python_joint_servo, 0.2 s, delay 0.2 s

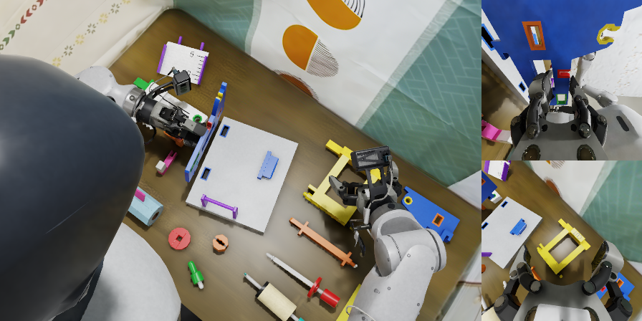R joints -70 -56 85 -92 -48 -38 48, 514 -237 150, 58 57 -58, 70 -71 0, 121. L joints 70 -65 -70 -70 -25 -16 -69, 405 97 135, 19 -98 -10, 0 -10 99, 29. Camera 113 -203 1105, 28 19 -94, 55 -83 0
right.servo_j([-1.226, -0.981, 1.485, -1.606, -0.845, -0.670, 0.844])
right.gripper.move(0.121)
left.servo_j([1.224, -1.127, -1.217, -1.221, -0.429, -0.286, -1.211])
left.gripper.move(0.029)

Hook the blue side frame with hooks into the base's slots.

right.servo_j([-1.224, -0.958, 1.463, -1.608, -0.832, -0.650, 0.823])
left.servo_j([1.169, -1.202, -1.211, -1.058, -0.461, -0.384, -1.256])
left.gripper.move(0.000)
